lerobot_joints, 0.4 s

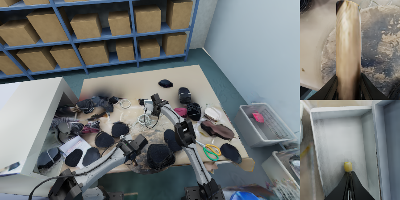R joints 22 153 136 -45 -2 -54, 576 -38 21, 44 21 -87, 89 -27 38, 4. L joints -46 83 55 -53 -23 -66, 233 129 99, 38 15 -91, 36 -93 0, 28. Camera -42 3 895, 65 -1 -76, -5 -100 -3
{"right_j1.pos": 22.3, "right_j2.pos": 152.6, "right_j3.pos": 136.5, "right_j4.pos": -44.6, "right_j5.pos": -1.8, "right_j6.pos": -54.2, "right_grip.pos": 4, "left_j1.pos": -46.2, "left_j2.pos": 82.7, "left_j3.pos": 55.4, "left_j4.pos": -53.1, "left_j5.pos": -22.5, "left_j6.pos": -65.7, "left_grip.pos": 28}

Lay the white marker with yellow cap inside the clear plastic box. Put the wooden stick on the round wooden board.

{"right_j1.pos": 22.7, "right_j2.pos": 153.3, "right_j3.pos": 138.6, "right_j4.pos": -44.8, "right_j5.pos": -1.2, "right_j6.pos": -54.9, "right_grip.pos": 0, "left_j1.pos": -55.1, "left_j2.pos": 90.7, "left_j3.pos": 55.1, "left_j4.pos": -53.4, "left_j5.pos": -27.1, "left_j6.pos": -89.2, "left_grip.pos": 0}
